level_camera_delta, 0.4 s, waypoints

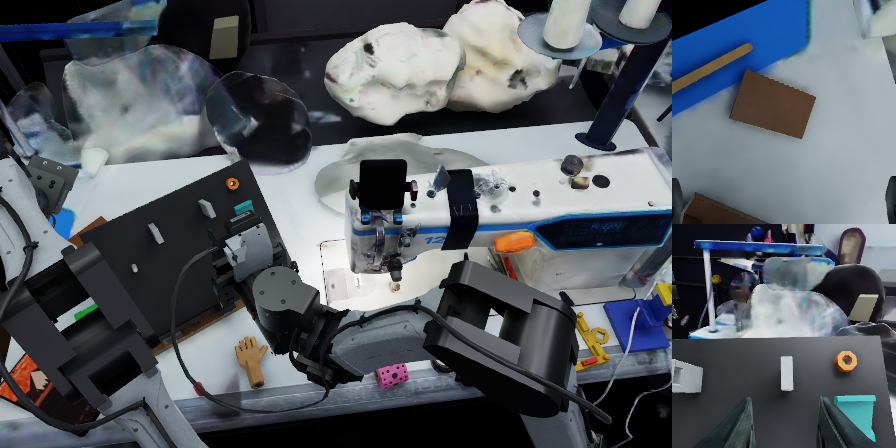R -157 634 437, -55 -1 84, 84 0 55, 33. L -432 665 488, -15 89 43, 32 -37 87, 98. Camera 820, 0 81 58, 100 0 0

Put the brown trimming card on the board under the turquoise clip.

R500500500500500500501 L507573543464538517501
